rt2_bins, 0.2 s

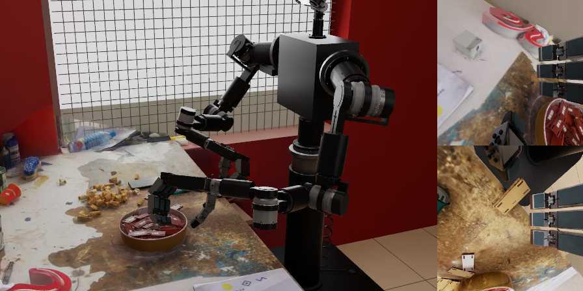R 273 -58 42, 42 10 -90, 1 -99 -10, 48, tips -112 -61 134, -112 -116 134, -89 -137 135, -65 -154 128. L 580 375 150, 25 32 -92, 96 -21 19, 58, tips -112 60 135, -120 128 137, -94 145 136, -70 163 128. Camera 938 1678 887, -32 -88 -34, -94 34 0

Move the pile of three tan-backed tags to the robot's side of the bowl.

0 129 128 128 128 128 128 148 128 128 128 128 128 128 128 128 128 128 128 128 128 128 128 128 128 128 127 128 128 128 128 128 128 128 128 128 128 128 128
